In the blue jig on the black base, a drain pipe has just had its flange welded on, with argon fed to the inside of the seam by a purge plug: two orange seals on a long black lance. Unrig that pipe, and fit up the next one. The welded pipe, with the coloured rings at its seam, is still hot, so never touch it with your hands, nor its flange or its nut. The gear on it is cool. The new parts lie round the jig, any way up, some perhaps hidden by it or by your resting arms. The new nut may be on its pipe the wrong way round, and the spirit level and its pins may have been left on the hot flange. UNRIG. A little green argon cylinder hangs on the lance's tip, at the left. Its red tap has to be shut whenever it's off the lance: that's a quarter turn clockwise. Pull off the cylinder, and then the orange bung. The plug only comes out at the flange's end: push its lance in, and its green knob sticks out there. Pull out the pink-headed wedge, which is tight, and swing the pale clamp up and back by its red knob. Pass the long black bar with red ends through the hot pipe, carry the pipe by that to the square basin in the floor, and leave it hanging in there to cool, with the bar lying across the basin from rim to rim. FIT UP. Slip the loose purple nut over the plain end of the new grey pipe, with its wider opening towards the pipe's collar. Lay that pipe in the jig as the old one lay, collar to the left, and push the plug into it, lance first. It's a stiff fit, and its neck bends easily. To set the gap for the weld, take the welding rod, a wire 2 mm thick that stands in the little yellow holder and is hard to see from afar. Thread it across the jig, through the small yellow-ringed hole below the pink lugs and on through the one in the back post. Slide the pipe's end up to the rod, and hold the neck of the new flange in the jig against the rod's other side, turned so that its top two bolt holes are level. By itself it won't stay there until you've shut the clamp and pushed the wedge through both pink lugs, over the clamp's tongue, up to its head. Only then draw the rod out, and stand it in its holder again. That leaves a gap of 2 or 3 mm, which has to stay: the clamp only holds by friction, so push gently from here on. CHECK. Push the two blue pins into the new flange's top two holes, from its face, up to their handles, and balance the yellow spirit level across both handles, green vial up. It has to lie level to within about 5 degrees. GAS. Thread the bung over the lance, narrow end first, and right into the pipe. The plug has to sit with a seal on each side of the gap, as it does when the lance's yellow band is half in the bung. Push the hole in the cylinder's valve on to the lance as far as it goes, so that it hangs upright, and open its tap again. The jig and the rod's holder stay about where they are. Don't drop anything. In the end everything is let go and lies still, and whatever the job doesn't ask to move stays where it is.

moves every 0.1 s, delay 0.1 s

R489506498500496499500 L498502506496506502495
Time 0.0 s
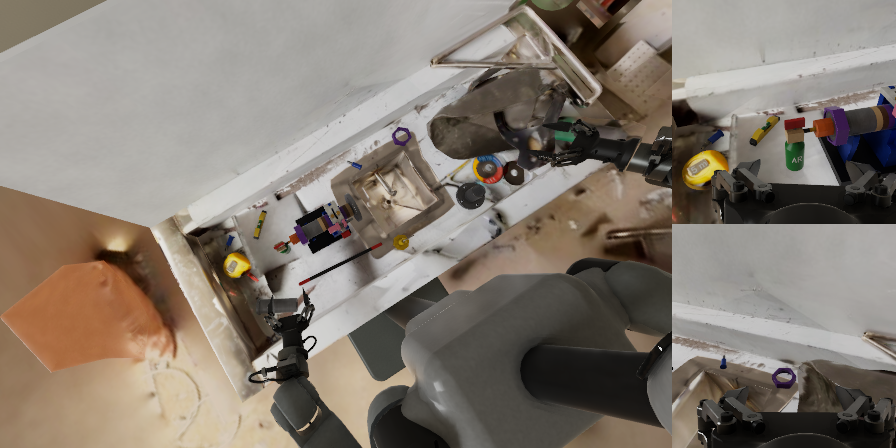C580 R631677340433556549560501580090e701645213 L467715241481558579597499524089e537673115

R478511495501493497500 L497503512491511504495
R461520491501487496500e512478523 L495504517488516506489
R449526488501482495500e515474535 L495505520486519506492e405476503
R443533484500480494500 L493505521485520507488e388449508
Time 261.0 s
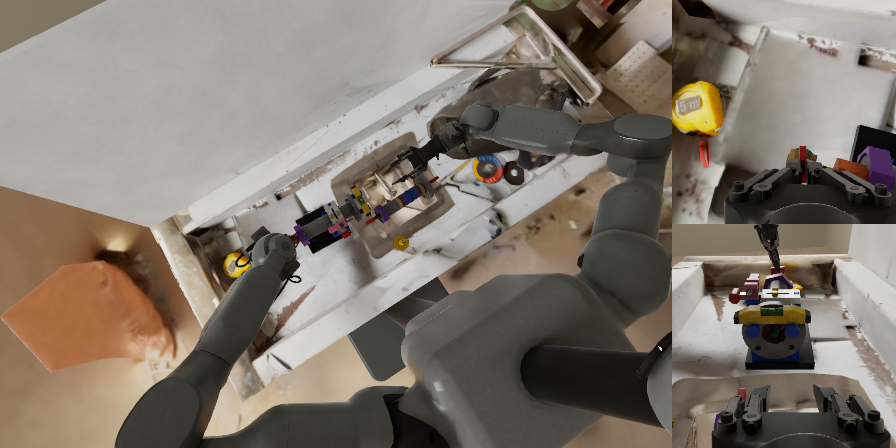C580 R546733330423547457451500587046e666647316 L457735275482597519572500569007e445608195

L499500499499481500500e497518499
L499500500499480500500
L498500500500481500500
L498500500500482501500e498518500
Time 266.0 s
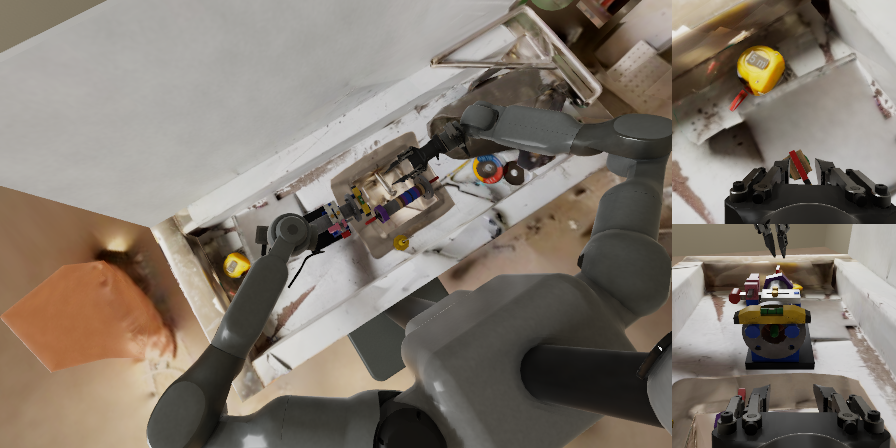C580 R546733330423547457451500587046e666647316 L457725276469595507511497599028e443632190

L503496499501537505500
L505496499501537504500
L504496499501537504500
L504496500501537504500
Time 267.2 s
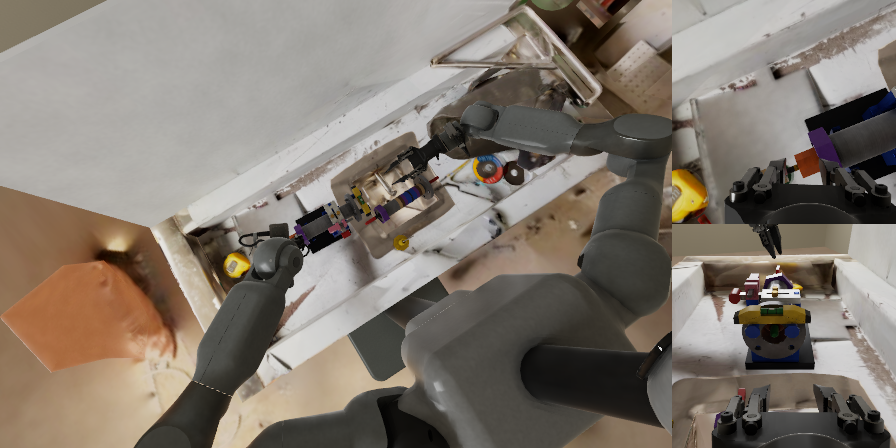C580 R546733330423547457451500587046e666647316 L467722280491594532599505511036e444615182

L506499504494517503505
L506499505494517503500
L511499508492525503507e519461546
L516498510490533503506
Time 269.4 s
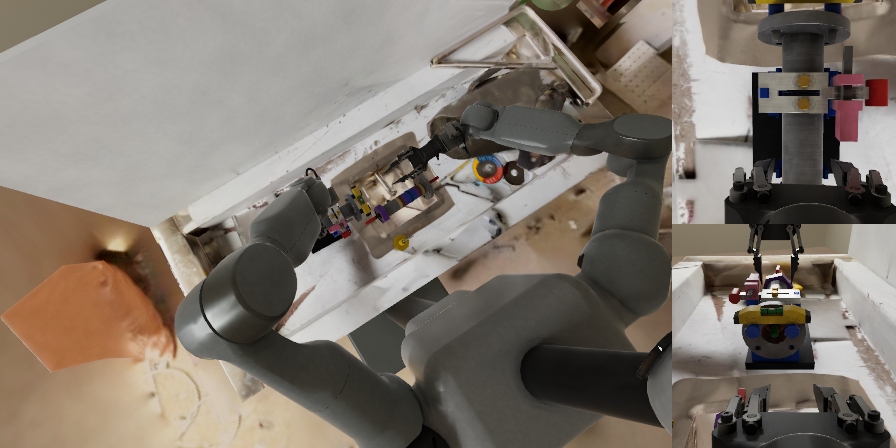C580 R546733330423547457451500587046e666647316 L486733291500600500548500412061e472587241

L500521500
L500513499
L499505501500500500492
L499502500500500500492
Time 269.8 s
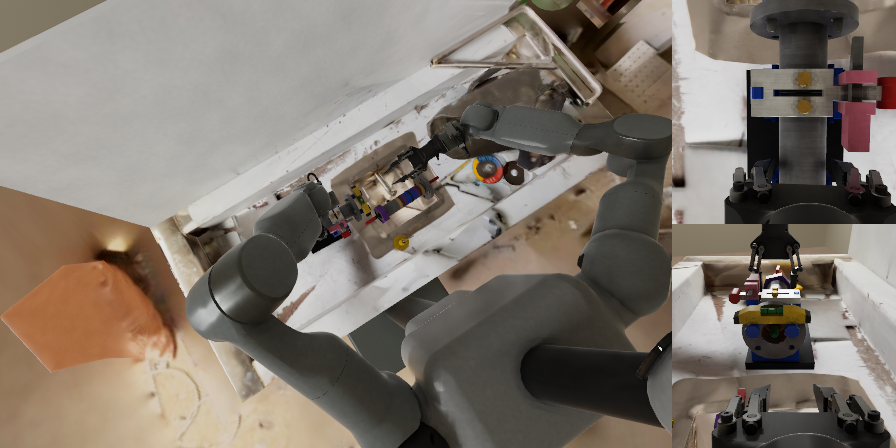C580 R546733330423547457451500587046e666647316 L486741291500600500548500412060e471593244

L499500500500500500484
L500500499500500500484
L499500499500500500484
L499500500500500500484
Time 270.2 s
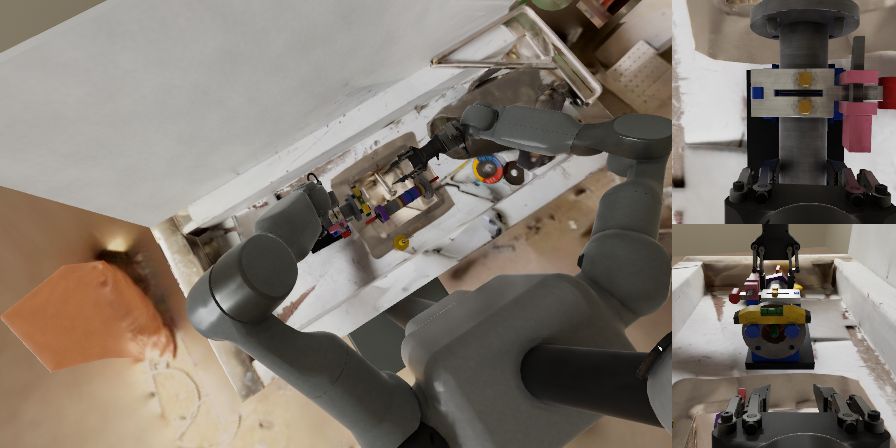C580 R546733330423547457451500587046e666647316 L486741291501600500548499412048e471593244

L499500500500500500492
L499500500500500500492
L499500500500500500492
hold
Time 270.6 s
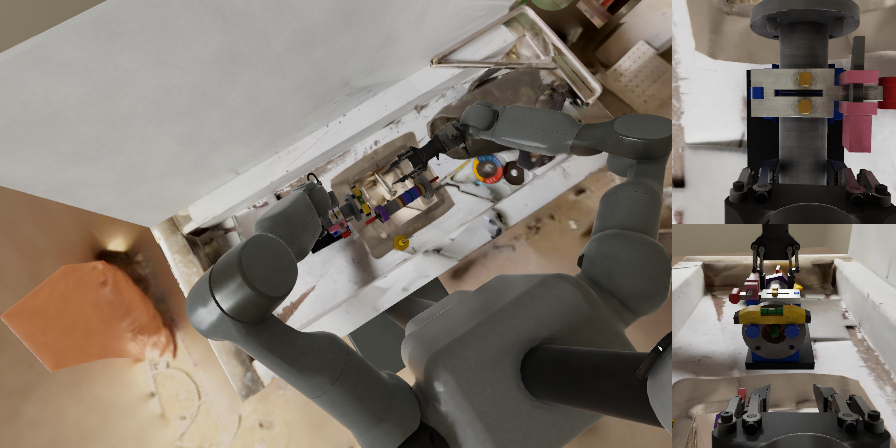C580 R546733330423547457451500587046e666647316 L486741291501600500548499412048e471593244

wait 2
L499500499
L498500499
L498500499
L497500498
L497500498
L497500498
L497500498
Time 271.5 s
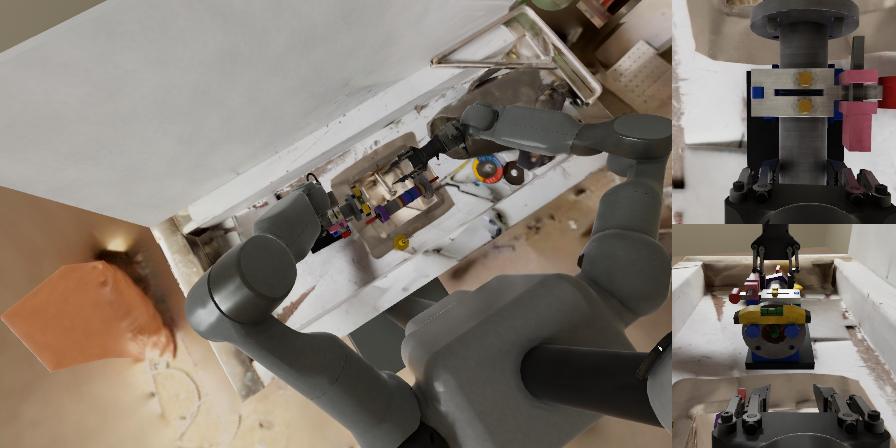C580 R546733330423547457451500587046e666647316 L486741291501600500548499412048e471593244

L497500498
L497500499
L497500499
L498500499
L498500499
L498500499
L498500499
L498500499
L498500499
L498500499
L497500498
L496500498
L497500498
L497500498
L497500498
L497500498
L497500498
L497500498
L497500498
L497500498
L497500498
L497500498
L497500498
L497500498
L497500498
L497500498
L496500498
L496500498
L497500498
L497500498
L497500498
L497500498
L497500498
L497500498
L497500498
L497500498
L497500498
L497500498
L497500498
L497500498
L496500498
L496500498
L496500498
L497500498
L497500498
L496500498
L496500498
L497500498
L497500498
L497500498
L497500498
L497500498
L497500498
L497500498
L497500498
L498500499500500501515
L499500500500500501515
L503500501500500500512
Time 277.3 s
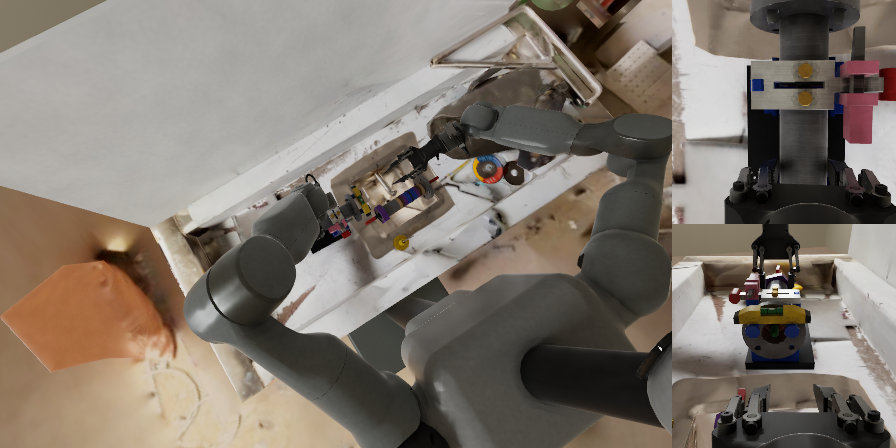C580 R546733330423547457451500587046e666647316 L484741290500600500548500412054e471593244

L505500502
L506499502
L506499502
L506500502
L505500502
L506490502
L506481502
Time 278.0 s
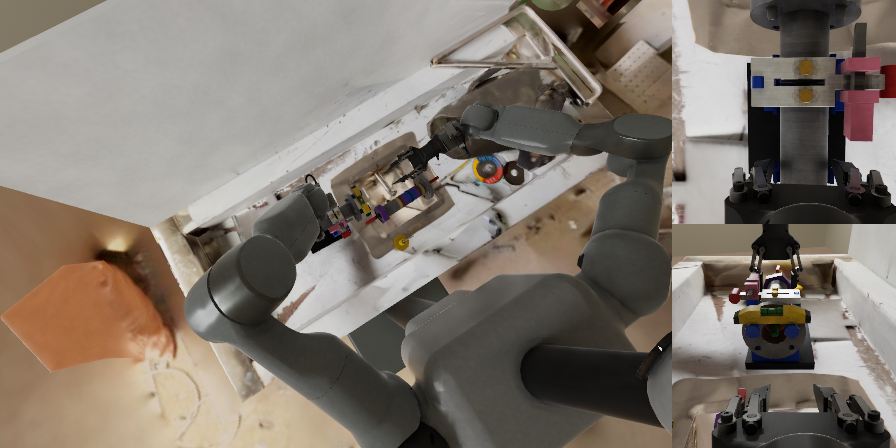C580 R546733330423547457451500587046e666647316 L484741290499600500548500412062e471593244

L506473503
L506470503
L506471503
L506474503
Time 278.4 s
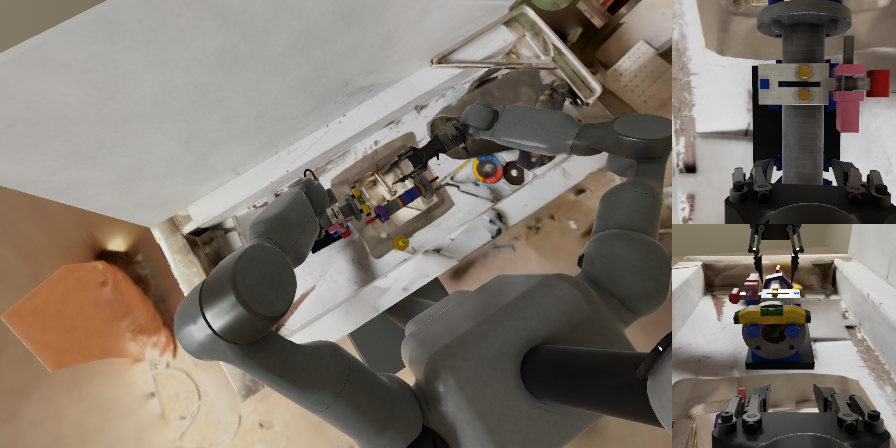C580 R546733330423547457451500587047e666647316 L484731290499600500548500412062e472586240

L507486502
L507495502
L506499500
L506499501
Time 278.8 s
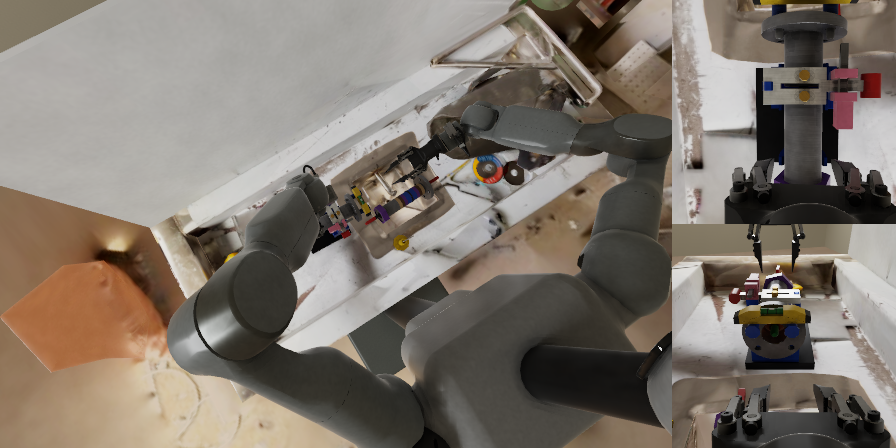C580 R546733330423547457451500587047e666647316 L484726290499600500548500412062e473582238

L506499502
L506499502
L506499502
L506499502
L506499502
L504500501
L502500500
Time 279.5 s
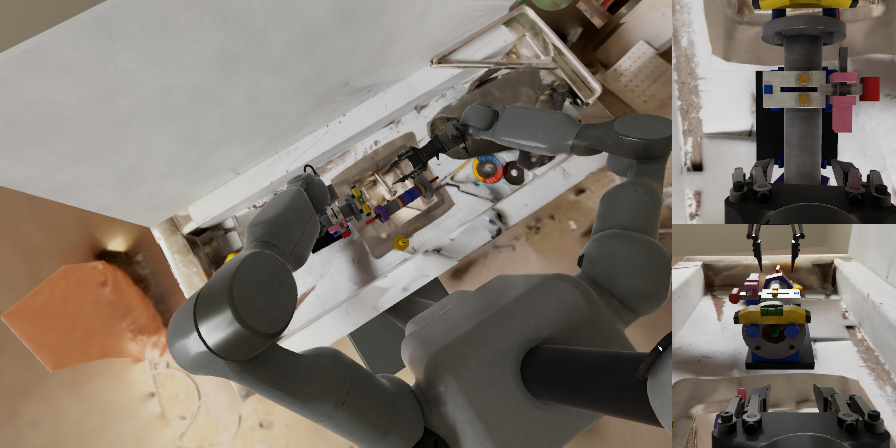C580 R546733330423547457451500587047e666647316 L485726291500600500548500412062e473582237

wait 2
L493491496
L486481491
L471481486501499500505
L464486481501500499505
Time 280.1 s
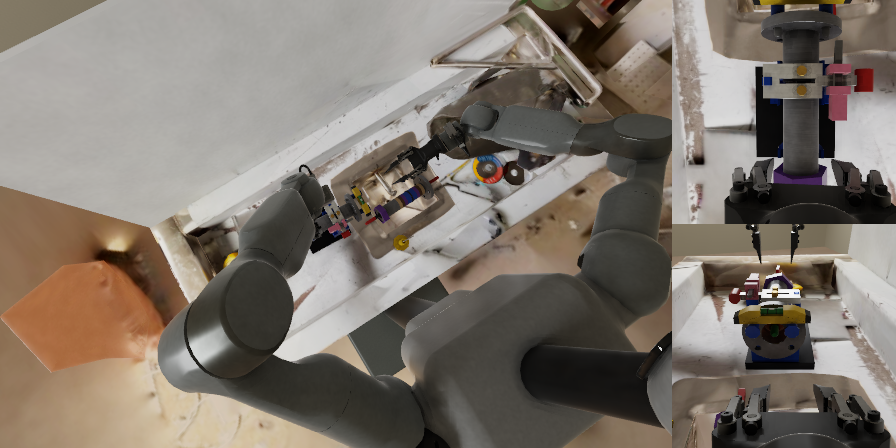C580 R546733330423547457451500587047e666647316 L482721288500600500547500412062e471579233

L451494472500499499511
L444497469501499499509
L440499467501499498513
L441498469501499498509
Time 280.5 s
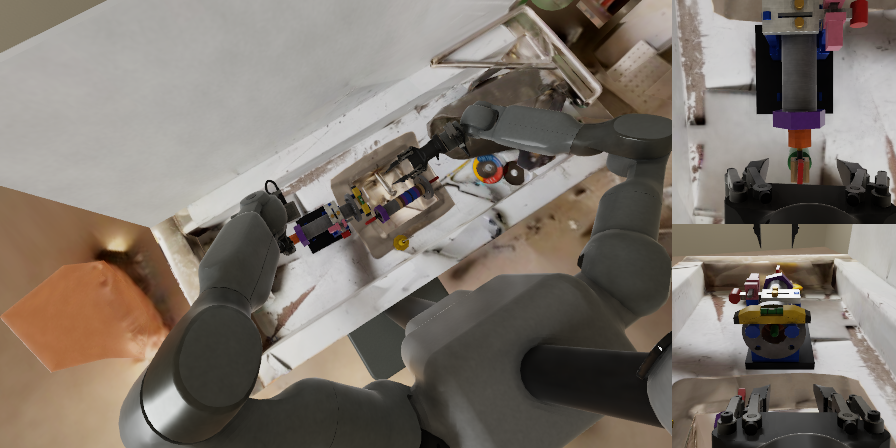C580 R546733330423547457451500587047e666647316 L462719277503600501547500412074e465577220

L451499476501498499509
L462499482501498500506
L480499491
L492499498
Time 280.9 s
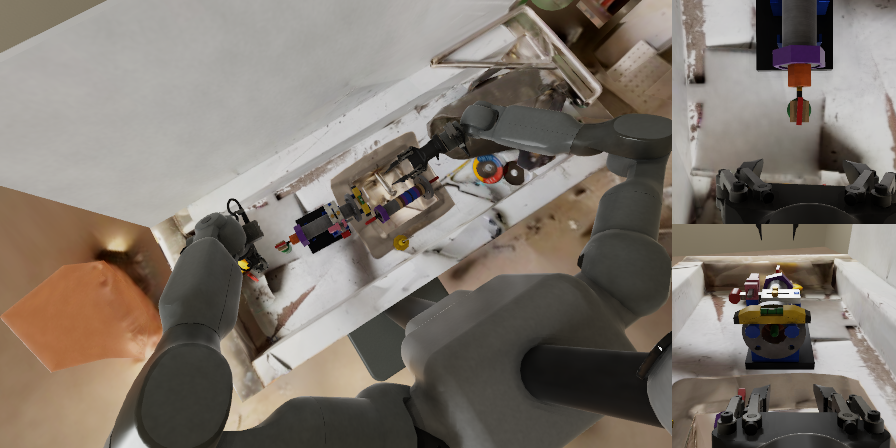C580 R546733330423547457451500587047e666647316 L445718268505600502548500412084e461578211

hold
hold
hold
hold
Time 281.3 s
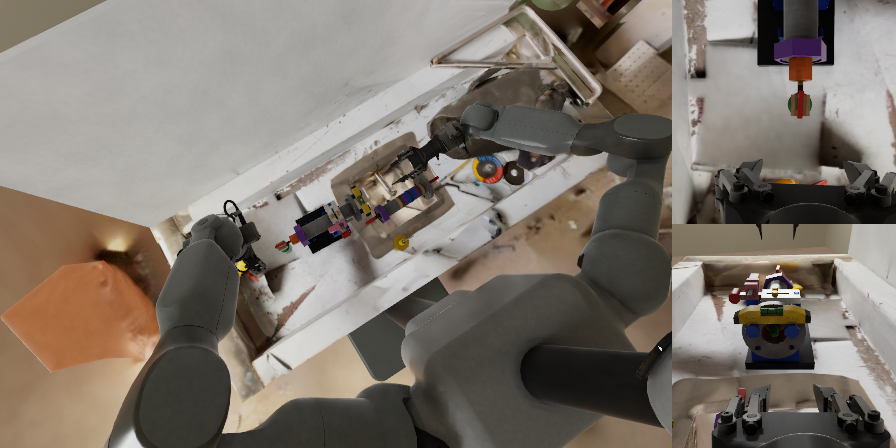C580 R546733330423547457451500587047e666647316 L444718268505600502548500412085e460578210

hold
hold
hold
hold
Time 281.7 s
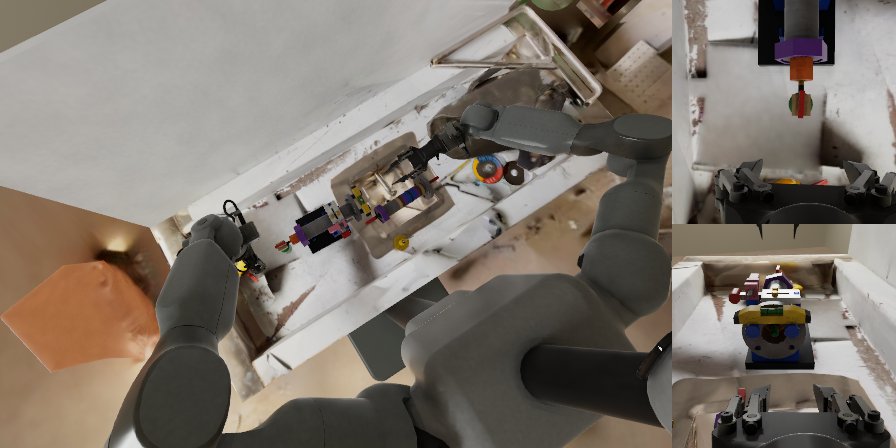C580 R546733330423547457451500587047e666647316 L444718268504600502548500412085e460578210

hold
hold
hold
hold
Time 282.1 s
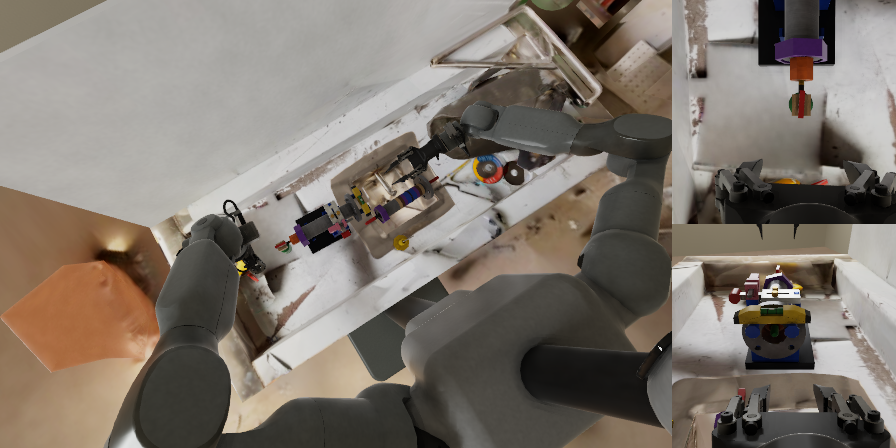C580 R546733330423547457451500587047e666647316 L444718268504600503548500412085e460578210

done
